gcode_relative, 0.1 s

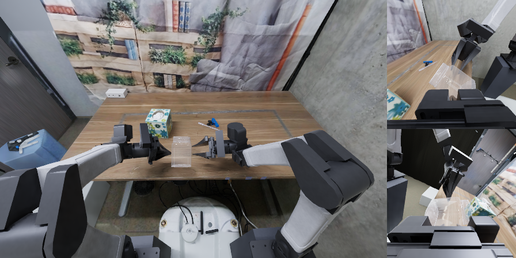R 353 16 106, 9 99 -15, 88 -1 47, 32. L 339 131 111, 28 -90 -32, -96 -28 -7, 0. Camera -16 33 627, 69 -2 -72, -5 -100 -1

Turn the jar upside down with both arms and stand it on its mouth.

T1 G91 G1 X0.3 Y5.0 Z0.8 A0.3 B3.8 C0.4 S30.6
T2 G91 G1 X0.9 Y4.4 Z1.4 A-0.8 B3.4 C1.5 S0.0
